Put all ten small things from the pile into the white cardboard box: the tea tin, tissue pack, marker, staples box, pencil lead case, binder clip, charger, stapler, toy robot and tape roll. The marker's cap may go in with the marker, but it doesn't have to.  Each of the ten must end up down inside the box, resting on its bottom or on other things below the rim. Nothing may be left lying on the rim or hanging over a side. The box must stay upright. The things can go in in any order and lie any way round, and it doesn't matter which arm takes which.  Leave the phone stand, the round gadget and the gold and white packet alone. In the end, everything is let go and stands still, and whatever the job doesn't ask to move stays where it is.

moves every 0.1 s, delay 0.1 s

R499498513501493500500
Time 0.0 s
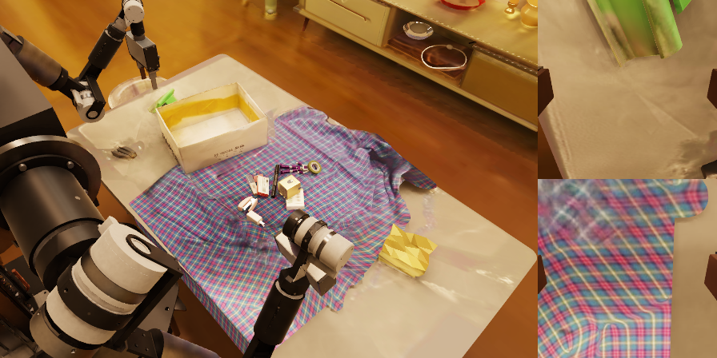C549 R524729370516597515562502422074e491723313 L392726564498600496563498422074e346711534

R498497527502486500500
R496495542504479499500
R495494552505473499500
R494493555504471499500
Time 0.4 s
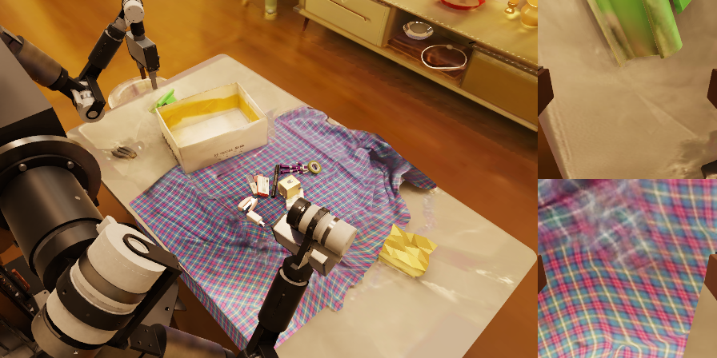C549 R523728386511596525583505444074e494721320 L392726564498600496563498422074e346711534

R494493556504471499500
R495493557505471499500
R495493556505471499500
R494493556504471499500
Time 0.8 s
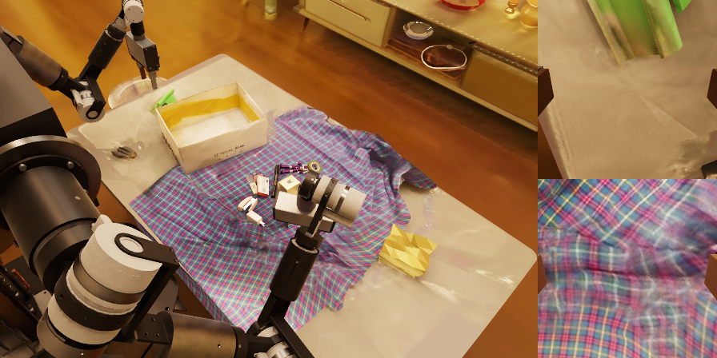C549 R520725411500594534599505486074e500715333 L392726564498600496563498422074e346711534

R494492557504471499500
R494492557505471500500
R494492556505471500500
R494492555504472499500
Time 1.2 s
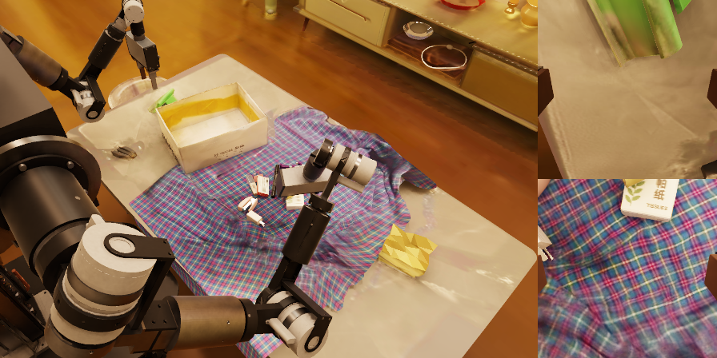C549 R518722435484592537595504531074e505706348 L392726564498600496563498422074e346711534

R494492554505472499500
R495494544504477499500
R496495533502483500500
R498496518501492500500
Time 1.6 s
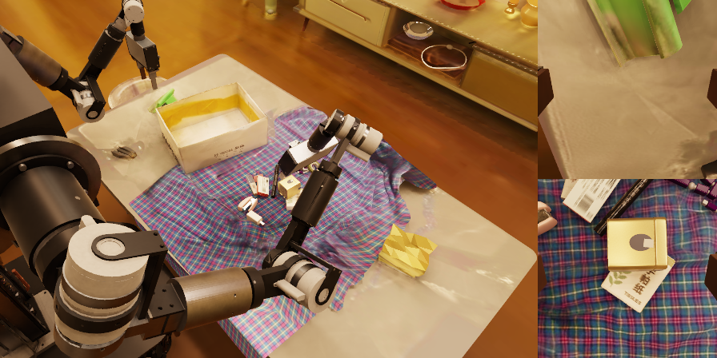C549 R516720454473590534578500562074e507697361 L392726564498600496563498422074e346711534

R500498505
hold
hold
R500513500
R500526501500502500500
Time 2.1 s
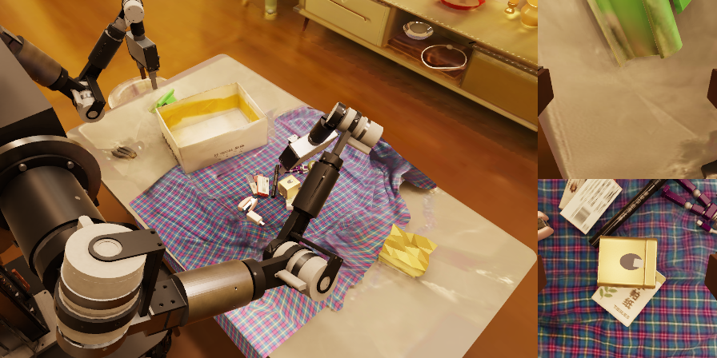C549 R516721455473590534578500563074e507696363 L392726564498600496563498422074e346711534

R499535501500503500500
R498538502500503500500
R496536503
R495532504e485513501
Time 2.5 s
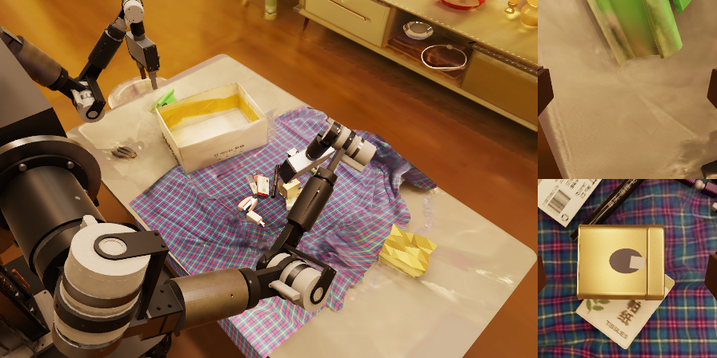C549 R516736457474590535580499560074e503702360 L392726564498600496563498422074e346711534

R496524504e487509503
R496517504
R498509502
R499503500
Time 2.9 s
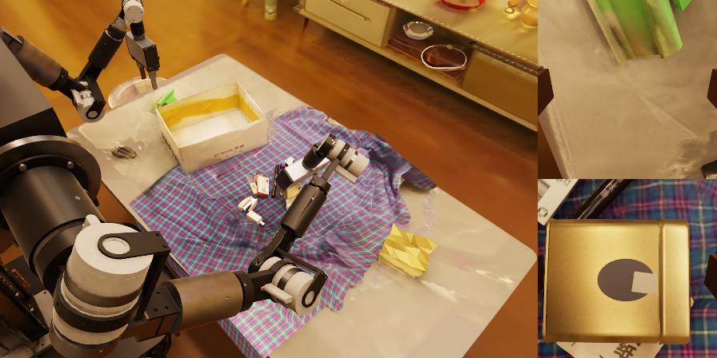C549 R514744458474590535580500560074e499705360 L392726564498600496563498422074e346711534

hold
hold
hold
R500500500500500500460
R500500500500500500460
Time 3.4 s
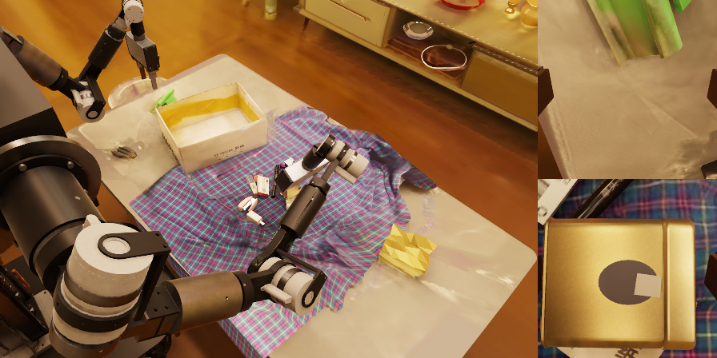C549 R514744458474590535580500560064e499705360 L392726564498600496563498422074e346711534

R500500500500500500460
R500500500500500500460
R500500500500500500460
R500500500500500500460
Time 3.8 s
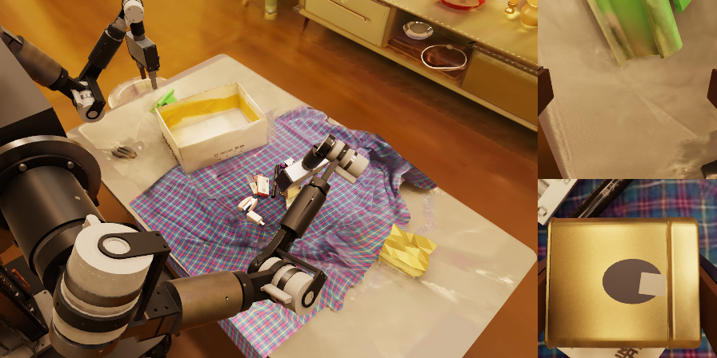C549 R514744458474590535580500560051e499704361 L392726564498600496563498422074e346711534

R499487501
R498474501
R487463510503501501490
R476457517505501502490
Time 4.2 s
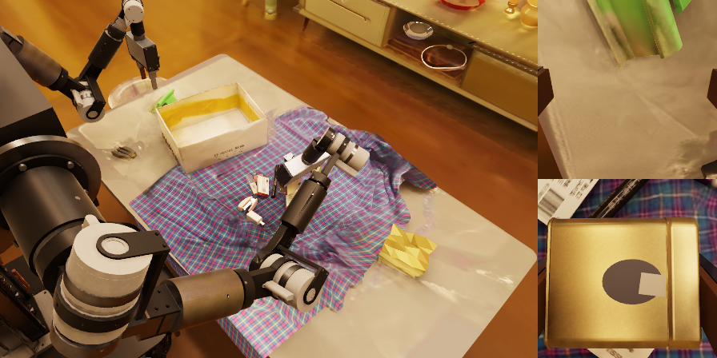C549 R512735459474589536580499559051e499702363 L392726564498600496563498422074e346711534

R468454521505501503490
R465451524506502503490
R459456527506502502490e478495526
R454463530506501502490e472497528
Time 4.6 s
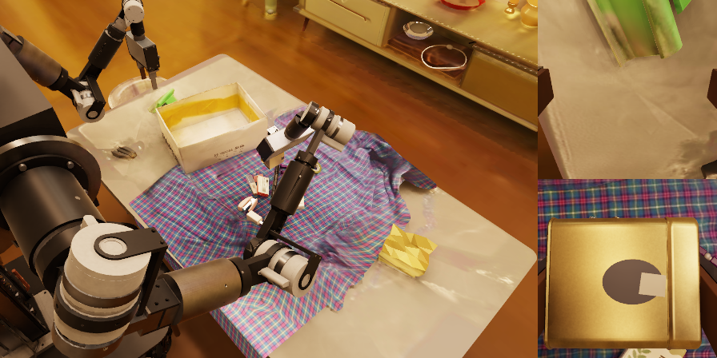C549 R497715469472585544582497557051e494700371 L392726564498600496563498422074e346711534

R449474533507501503490
R446482535507502503490
R444491535506502503490
R444497535505501503490
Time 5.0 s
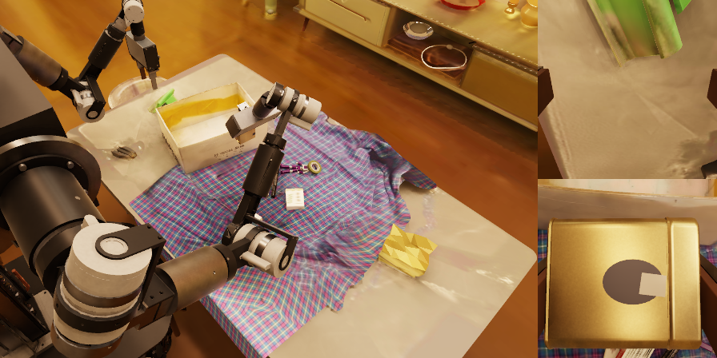C549 R477707483470580552583495555051e482700380 L392726564498600496563498422074e346711534

R443500534505501503490
R443500534505501502490
R445507536505501502490e476502509
R448513537506502503490e479503505
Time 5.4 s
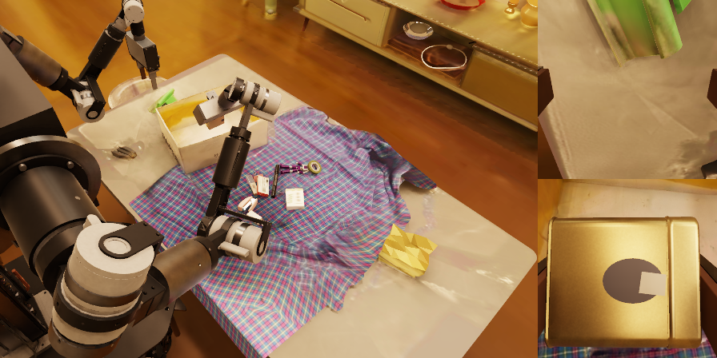C549 R454707498468574560585494553051e468701386 L392726564498600496563498422074e346711534

R460530534503501502490
R468544533
R476552531
R481555528e492494507
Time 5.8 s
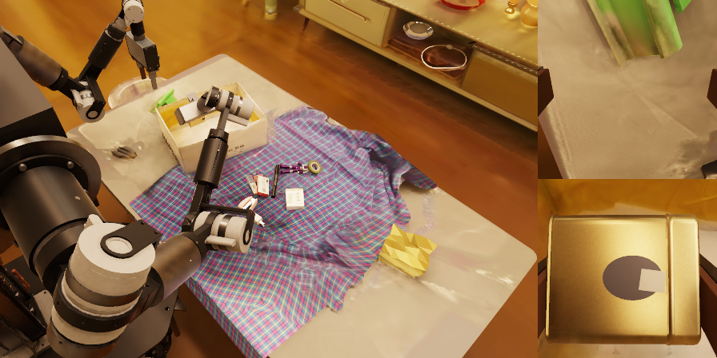C549 R438722514468570563586493551051e459701389 L392726564498600496563498422074e346711534

R485549524e497492509
R489541521
R491529515
R494521510
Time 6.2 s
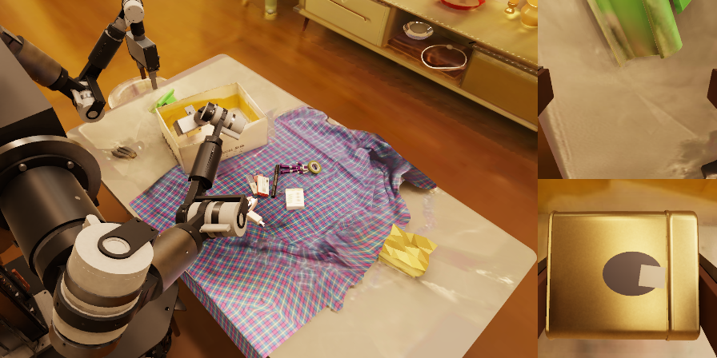C549 R432741524467570563586494551051e457698393 L392726564498600496563498422074e346711534

R498511505500500499514
R501503501500500499511
R500500500500500500507
hold
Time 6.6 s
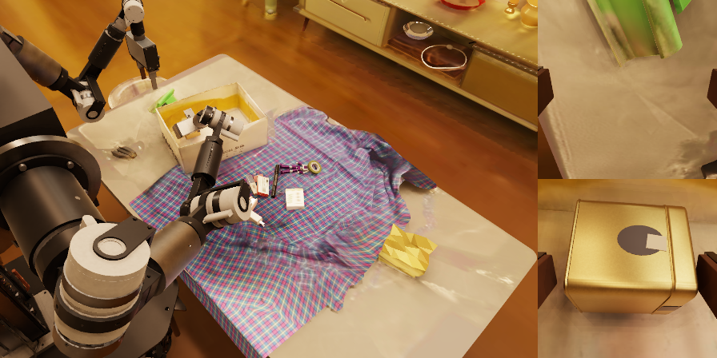C549 R431745526468571563585493552064e460696394 L392726564498600496563498422074e346711534

hold
hold
R503489494
R506478488
R511465482500500500505
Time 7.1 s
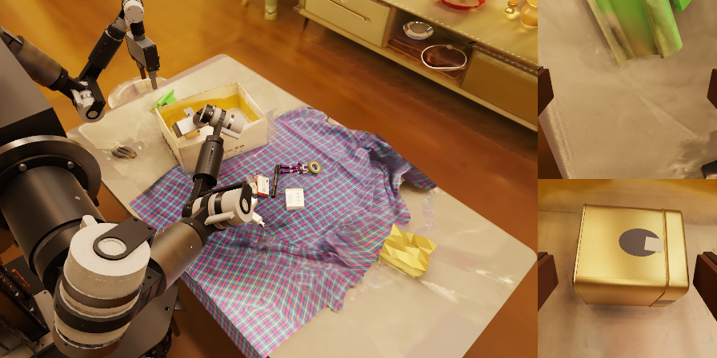C549 R432740523467571563585493552063e463697392 L392726564498600496563498422074e346711534

R514455477500500500505
R520453472
R525454469
R536467465498505500500
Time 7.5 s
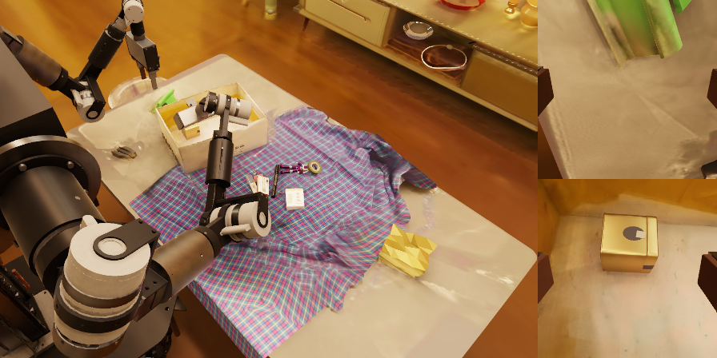C549 R439721511467571562585494552068e474699386 L392726564498600496563498422074e346711534

R545479462495510500500
R549492463494511499500
R551499463494510499500
R552503462494510500500
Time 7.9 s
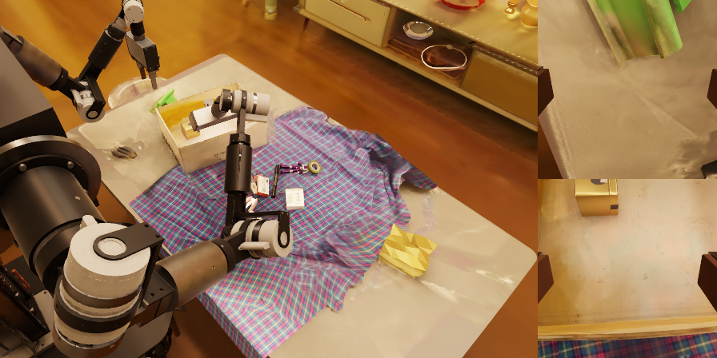C549 R457716497476576560591497541068e484701379 L392726564498600496563498422074e346711534

R551504463494510500500e513511477
R551506463494510499500e510511477
R550507463495510499500
R551509463495510499500
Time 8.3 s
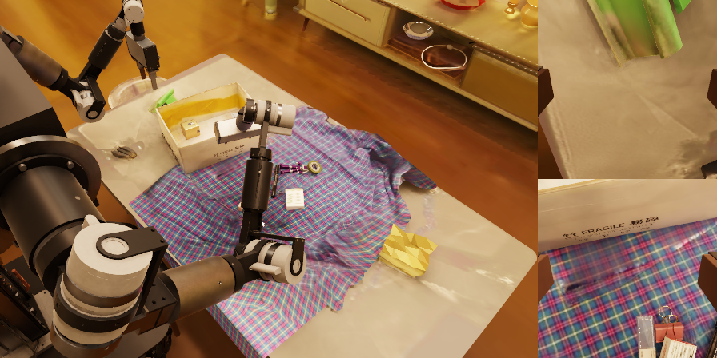C549 R481718478486582556597499525068e493704368 L392726564498600496563498422074e346711534

R551510463494509500500
R551510462494510500500
R551510462494510499500e511506477
R548510464495509499500e508505479
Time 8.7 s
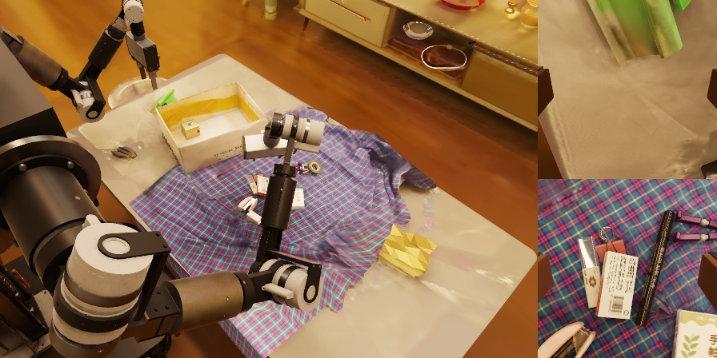C549 R500722464493586550599500513068e500706358 L392726564498600496563498422074e346711534

R545509466495509500500
R536507473496507500500
R527505481497506500500
R513503490498503500500
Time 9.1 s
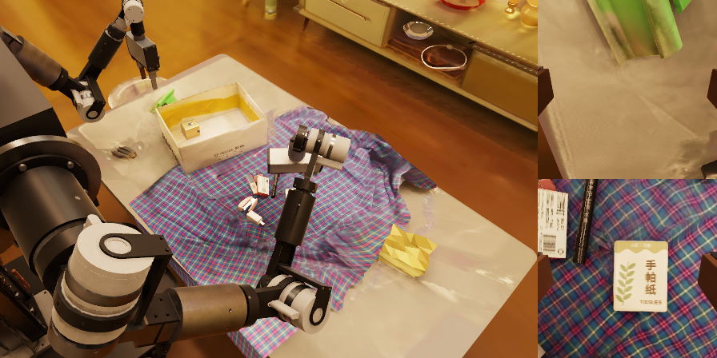C549 R517726451499589545600500502068e504706350 L392726564498600496563498422074e346711534

R503501497
hold
hold
R500513500
R500527500
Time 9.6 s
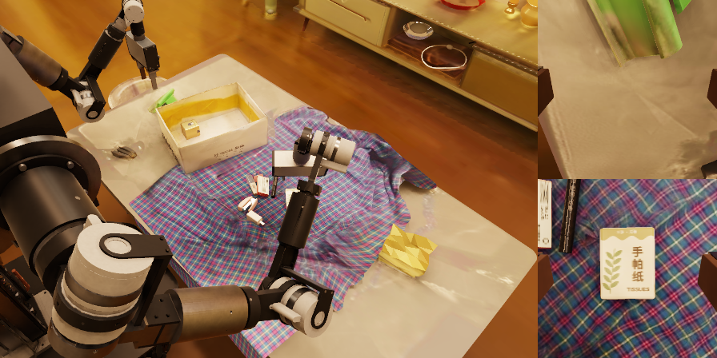C549 R519728450500590544600500500068e504708348 L392726564498600496563498422074e346711534

R500539499
R499545500
R499541502
R499534504
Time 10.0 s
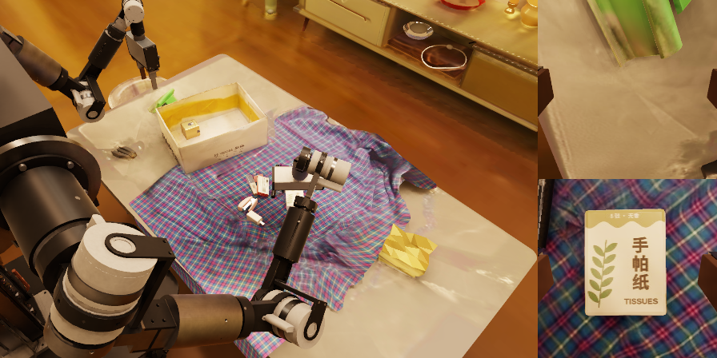C549 R519745450500590544600500500068e500713344 L392726564498600496563498422074e346711534

R499524504
R499517503
R500509501
R500503500
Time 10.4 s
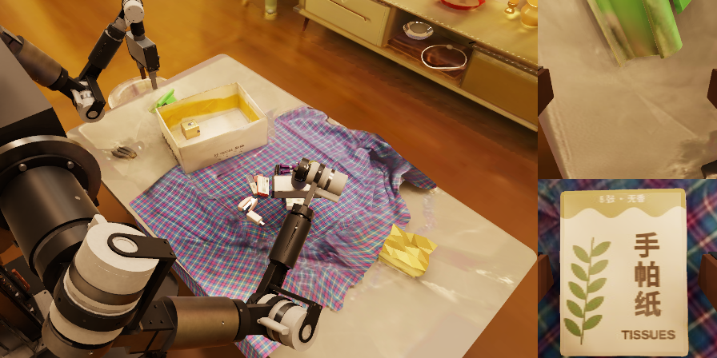C549 R519753452500590544600500500068e497715343 L392726564498600496563498422074e346711534

hold
hold
hold
R500500500500500500460
R500500500500500500460
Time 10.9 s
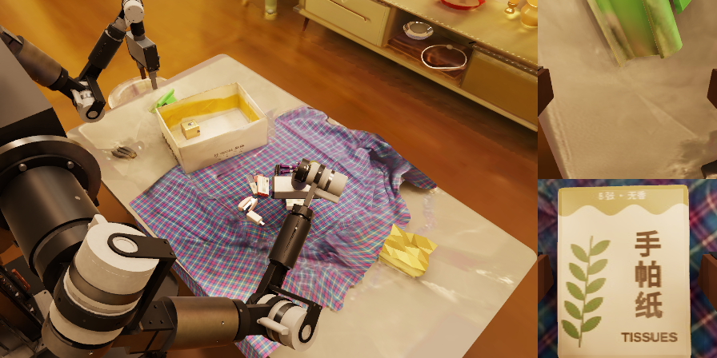C549 R519753452500590544600500500058e497715343 L392726564498600496563498422074e346711534

R500500500500500500460
R500500500500500500460
R500500500500500500460
hold
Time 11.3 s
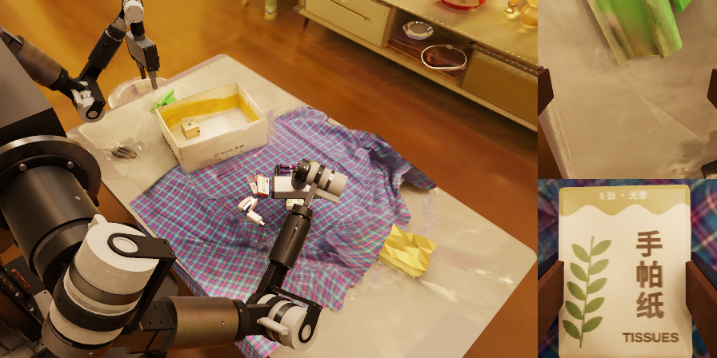C549 R519753452500590544600500500048e498714344 L392726564498600496563498422074e346711534

R499487500
R498475501
R493463510502498498490
R486455518504496497490
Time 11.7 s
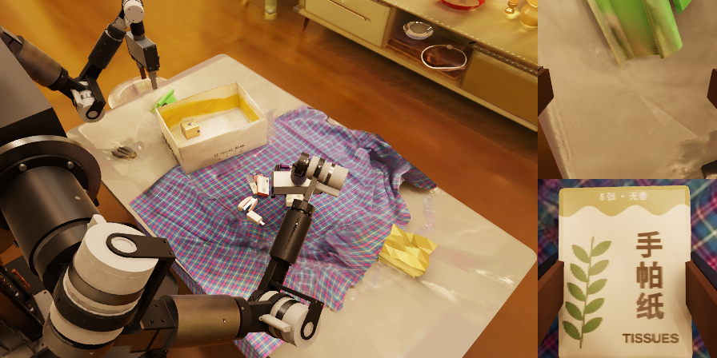C549 R518743453500590544600499501048e499712347 L392726564498600496563498422074e346711534

R482448523505495496490
R479444525505495496490
R474448531506495496490
R471453535506494496490
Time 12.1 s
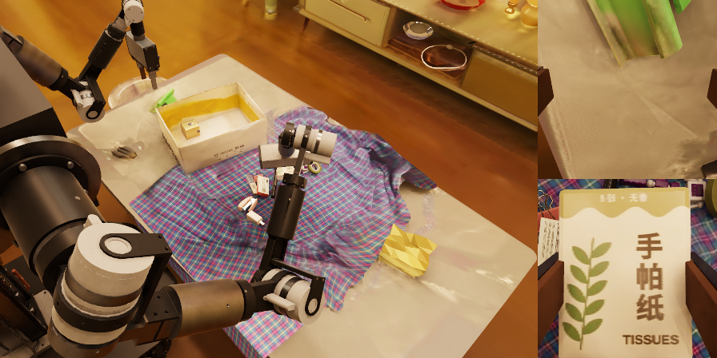C549 R508721464502586551599493509048e499706358 L392726564498600496563498422074e346711534

R465465540506494496490
R462474544506494495490e474492538
R458485546505494496490e467496537
R455493548505495497490
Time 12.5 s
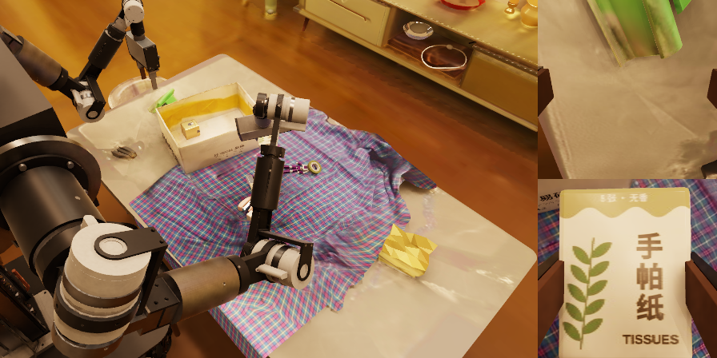C549 R493710483503581558598485516048e492701372 L392726564498600496563498422074e346711534

R456498548505495496490
R457499548505495496490
R459506549505494496490
R461512549505494496490
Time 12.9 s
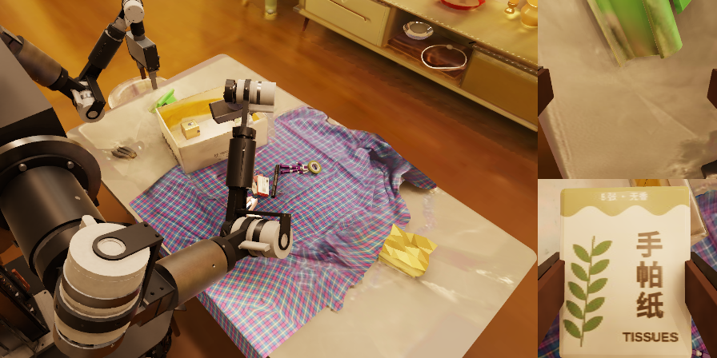C549 R475710504503576565595477523048e481698384 L392726564498600496563498422074e346711534

R472529544503496498490
R483543540
R493552534
R498555530
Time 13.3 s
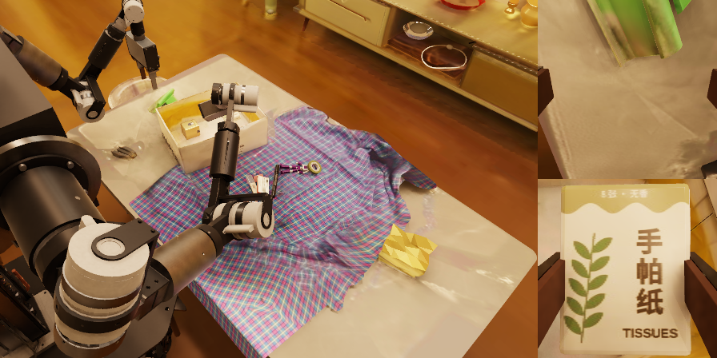C549 R467724520502574568594475525048e472696390 L392726564498600496563498422074e346711534

R499549524
R499541520
R499530515
R499521510
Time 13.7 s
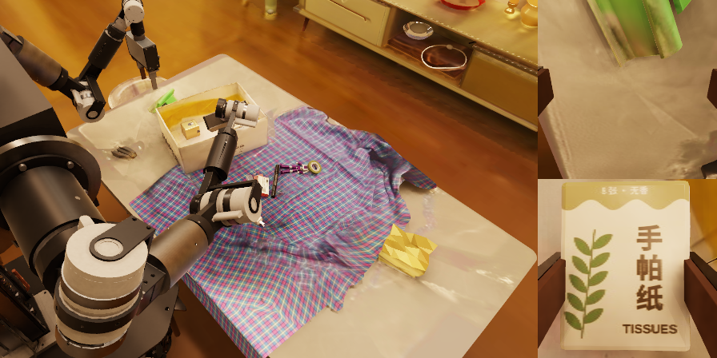C549 R467745531502574567593475525048e465691396 L392726564498600496563498422074e346711534

R500510505499500500514
R500502501499500500512
R500499501500500500507
hold
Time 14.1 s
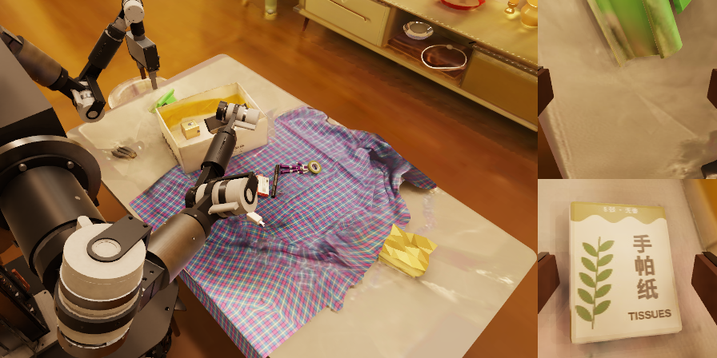C549 R467747533502574567593475525061e463689398 L392726564498600496563498422074e346711534

hold
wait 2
R500488493
R499476487
R500462479501500500505
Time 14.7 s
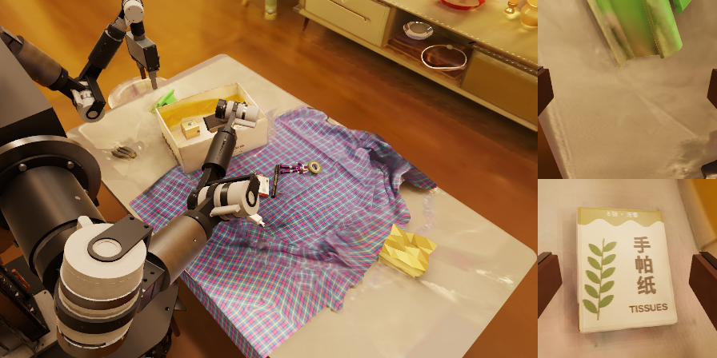C549 R467743531502575567594475525060e465691396 L392726564498600496563498422074e346711534

R500451474501500500505
R507451471
R512454471
R520467474499511503500
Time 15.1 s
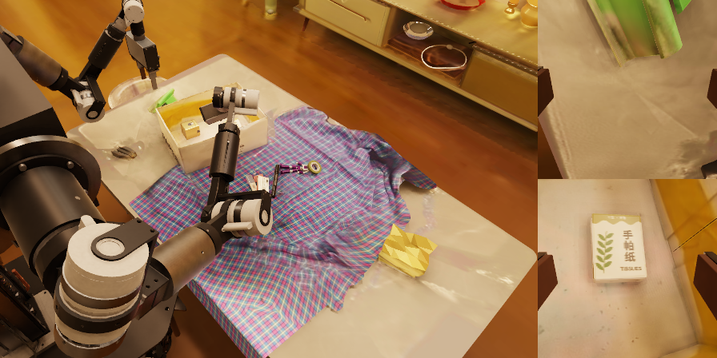C549 R469721517502574567594475525064e473696390 L392726564498600496563498422074e346711534

R527479478498522507500
R533489480499526509500
R539496480499528510500
R541500480498528510500
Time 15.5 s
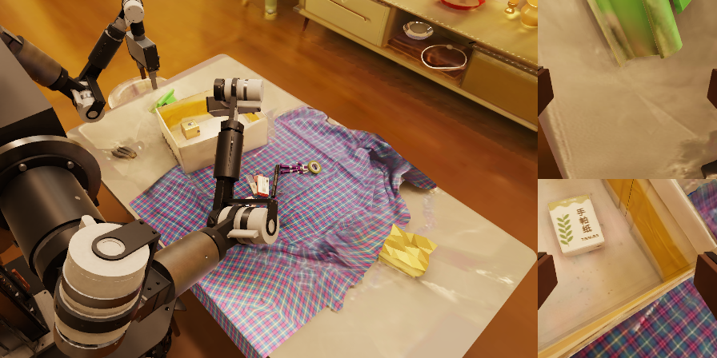C549 R483716508516577561599488488064e476696388 L392726564498600496563498422074e346711534

R541501482498528510500
R541503482498528510500
R541505481498528510500
R542508480498528510500
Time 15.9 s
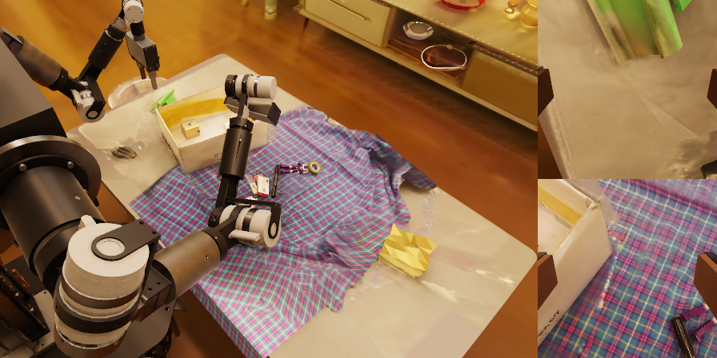C549 R501717499528583549585502447064e477694389 L392726564498600496563498422074e346711534

R543510480498528510500
R544511479497529510500
R545512479497528510500
R543513480498528510500
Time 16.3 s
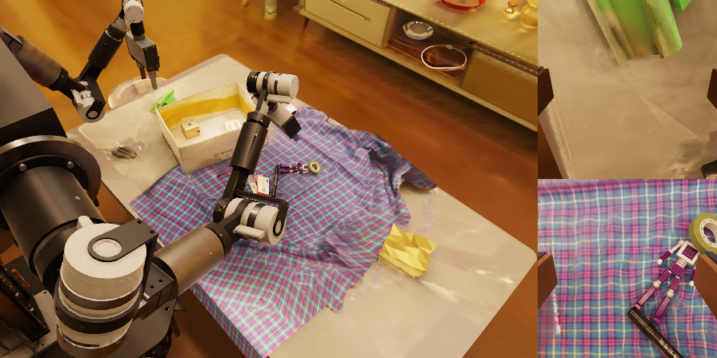C549 R521723490533589532553511416064e481689391 L392726564498600496563498422074e346711534

R542513480498528510500
R535511484498524509500
R529508487499520507500
R516504493500510504500
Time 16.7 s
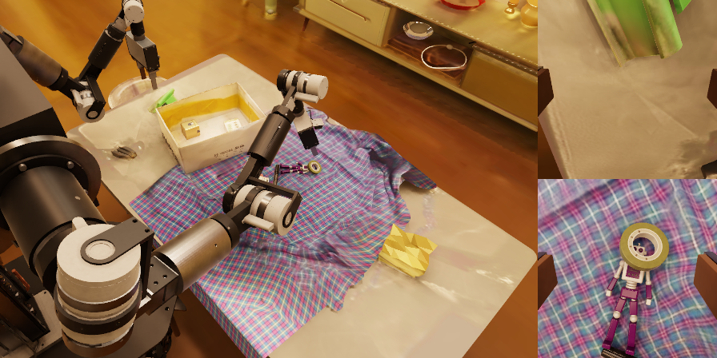C549 R534728484530594519521513403064e485682393 L392726564498600496563498422074e346711534

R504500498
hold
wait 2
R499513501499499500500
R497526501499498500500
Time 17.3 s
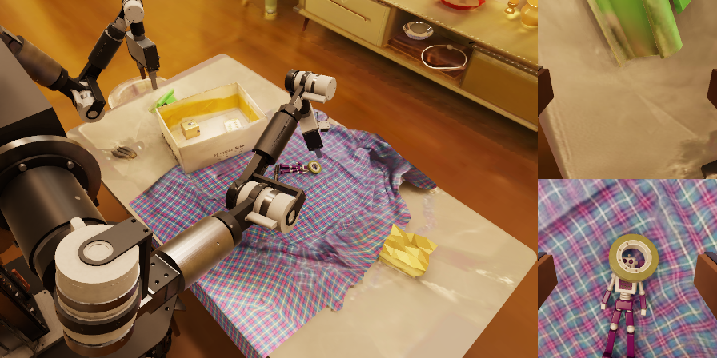C549 R537729483529594517515513402064e487680393 L392726564498600496563498422074e346711534

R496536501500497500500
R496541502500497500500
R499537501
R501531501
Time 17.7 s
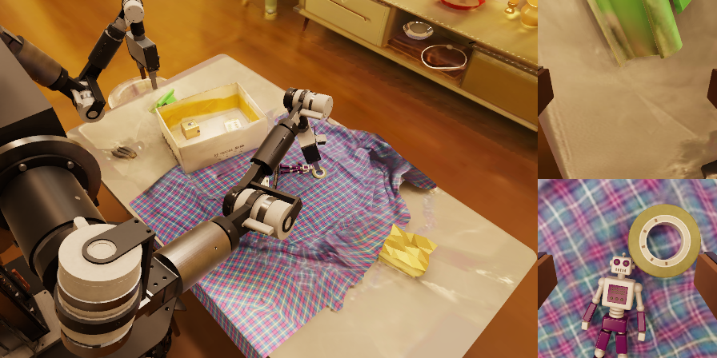C549 R536744483528594518519513403064e485684392 L392726564498600496563498422074e346711534

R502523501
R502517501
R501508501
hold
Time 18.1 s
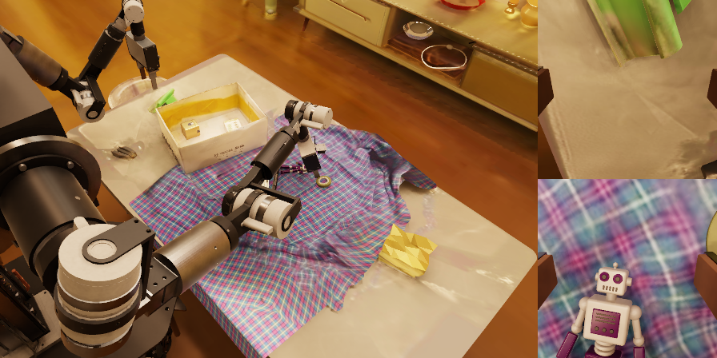C549 R537753484528594518519513403064e485684392 L392726564498600496563498422074e346711534

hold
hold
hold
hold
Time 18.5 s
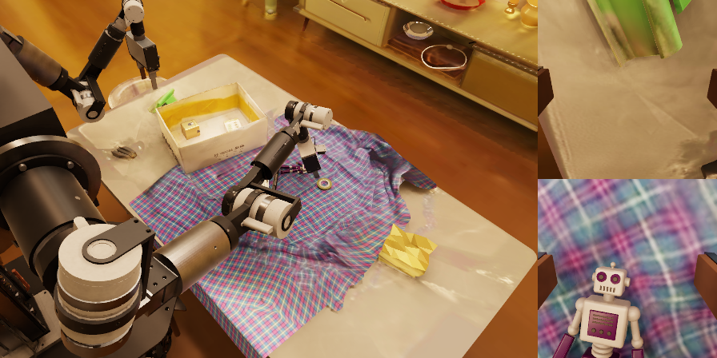C549 R537753484528594518519513403064e485685391 L392726564498600496563498422074e346711534

R500487499500498499500
R501474498499496499500
R506478485498487497500
R510485474497479495500
R512499464495476494500
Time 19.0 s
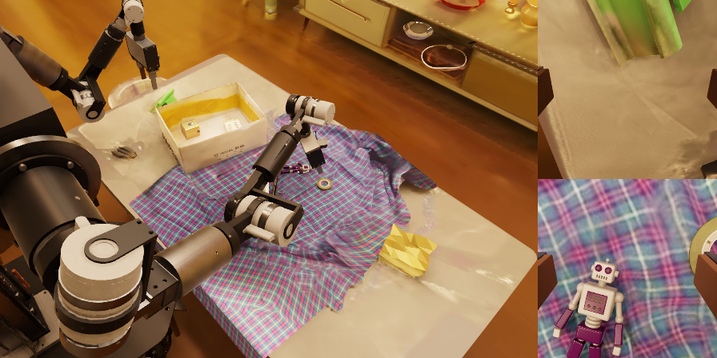C549 R538744480529594520534510406064e487689387 L392726564498600496563498422074e346711534

R515505461495475493500
R512517475497482495500
R508526490498489498500
R504523498498495499500e494506498
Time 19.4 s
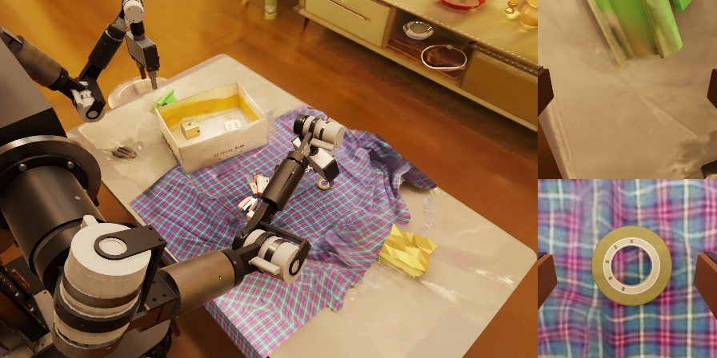C549 R543750468529593524563501422064e490700375 L392726564498600496563498422074e346711534

R503517500e493503502
R499509501
R500502500
hold
